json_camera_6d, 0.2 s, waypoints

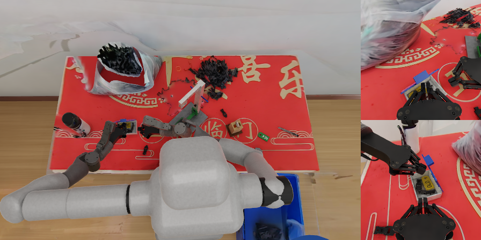R -213 48 1186, -89 -2 45, 17 -94 30, 3. L -283 23 1164, 38 -62 68, 91 39 -14, 3. Camera 1200, 0 -32 -95
{"right": {"position": [-0.213, 0.048, 1.186], "rotation": [-0.421, -0.344, -0.839, 0.169, -0.939, 0.300], "gripper": 0.003}, "left": {"position": [-0.283, 0.023, 1.164], "rotation": [0.179, -0.674, -0.717, 0.907, 0.395, -0.144], "gripper": 0.003}}

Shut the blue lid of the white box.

{"right": {"position": [-0.248, 0.051, 1.203], "rotation": [-0.422, -0.345, -0.838, 0.169, -0.938, 0.301], "gripper": 0.002}, "left": {"position": [-0.282, 0.022, 1.163], "rotation": [0.179, -0.673, -0.717, 0.907, 0.396, -0.145], "gripper": 0.003}}
